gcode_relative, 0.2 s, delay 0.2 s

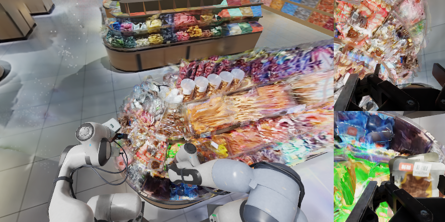R 263 19 166, 0 22 -98, -30 93 20, 69. L 344 367 443, 45 -1 -89, -3 100 -3, 88. Camera -94 57 1214, 65 2 -76, 4 -100 0

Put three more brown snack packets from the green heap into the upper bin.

T1 G91 G1 X3.4 Y-0.7 Z36.4 A-1.1 B-1.3 C-1.4 S68.5
